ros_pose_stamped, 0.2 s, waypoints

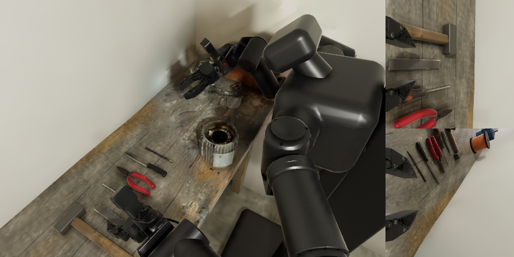R 459 -58 173, 47 75 -47, 81 -57 -10, 59. L 361 452 67, 77 0 -64, 0 -100 0, 59. Camera -19 613 816, 38 -58 -72, -85 -53 -1
right_pose: {position: {x: 0.4585, y: -0.0575, z: 0.1726}, orientation: {x: -0.773, y: -0.373, z: -0.435, w: 0.273}}
right_gripper: {position: 0.0589}
left_pose: {position: {x: 0.3609, y: 0.4518, z: 0.0669}, orientation: {x: 0.906, y: -0.001, z: 0.423, w: 0.000}}
left_gripper: {position: 0.0590}

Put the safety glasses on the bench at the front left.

right_pose: {position: {x: 0.4416, y: -0.1377, z: 0.1406}, orientation: {x: -0.816, y: -0.282, z: -0.442, w: 0.245}}
right_gripper: {position: 0.0597}
left_pose: {position: {x: 0.3610, y: 0.4519, z: 0.0670}, orientation: {x: 0.906, y: -0.001, z: 0.423, w: 0.000}}
left_gripper: {position: 0.0593}
